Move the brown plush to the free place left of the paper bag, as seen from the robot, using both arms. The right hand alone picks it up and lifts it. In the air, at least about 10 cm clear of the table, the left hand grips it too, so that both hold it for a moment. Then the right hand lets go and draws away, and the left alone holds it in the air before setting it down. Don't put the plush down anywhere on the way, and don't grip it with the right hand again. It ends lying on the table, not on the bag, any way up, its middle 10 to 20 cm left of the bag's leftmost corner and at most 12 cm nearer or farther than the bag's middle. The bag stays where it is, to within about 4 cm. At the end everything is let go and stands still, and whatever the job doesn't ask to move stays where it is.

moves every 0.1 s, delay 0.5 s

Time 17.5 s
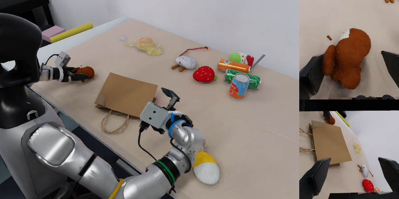C544 R502620373458513590548419534081e490623305 L428653451574542553564483425081e373637388

L486476490
L492487495
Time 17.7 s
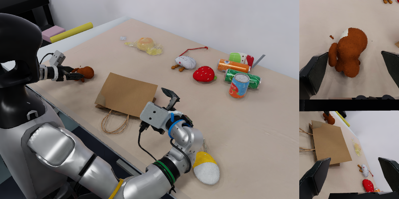C544 R502620373458513590548419534081e490623305 L424649448574542553564483425081e370635386

L495493498
L498497500
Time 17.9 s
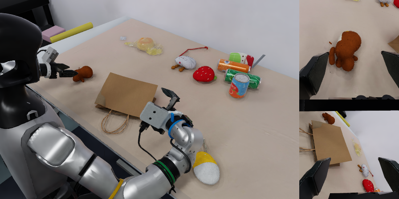C544 R502620373458513590548419534081e490623305 L421644446574541553564483425081e367633385

L498498500
L498499500
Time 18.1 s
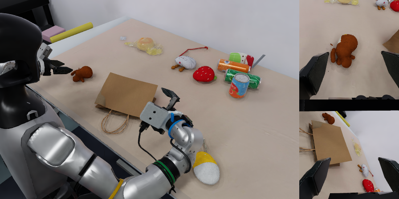C544 R502620373458513590548419534081e490623305 L417638443574540554564483425081e365631384

L498499500
L498499500
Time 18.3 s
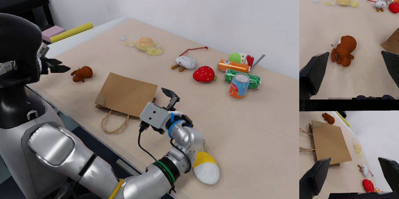C544 R502620373458513590548419534081e490623305 L417637443574540554564482425081e364631383

L498499500
L498499500
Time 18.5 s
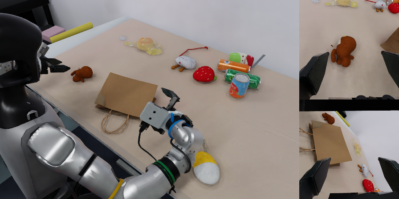C544 R502620373458513590548419534081e490623305 L417637443574540553564483425081e364631383

L498499500
hold
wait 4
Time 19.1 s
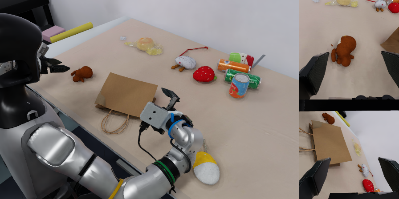C544 R502620373458513590548419534081e490623305 L416637442574540554564483425081e364631383

hold
hold
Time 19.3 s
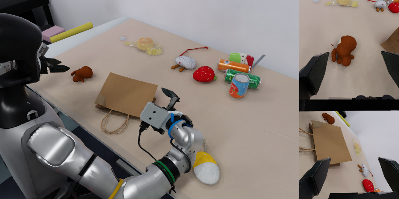C544 R502620373458513590548419534081e490623305 L416637442574540554564483425081e364631383

hold
hold
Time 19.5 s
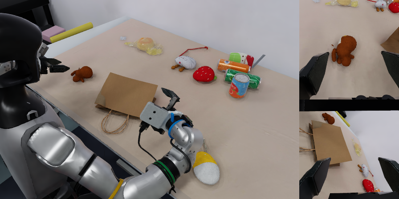C544 R502620373458513590548419534081e490623305 L416637442574540554564483425081e364631383

hold
hold
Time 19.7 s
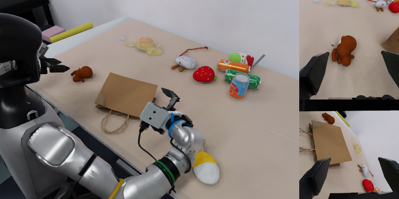C544 R502620373458513590548419534081e490623305 L416637443574540554564483425081e364631383

hold
hold
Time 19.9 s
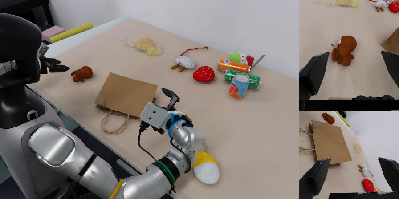C544 R502620373458513590548419534081e490623305 L416637443574540554564483425081e364631383

hold
hold
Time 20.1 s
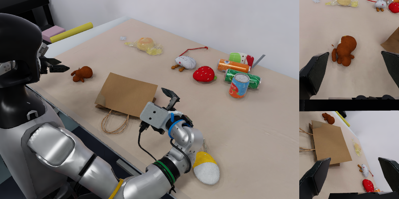C544 R502620373458513590548419534081e490623305 L416637443574540554564483425081e364631383

done
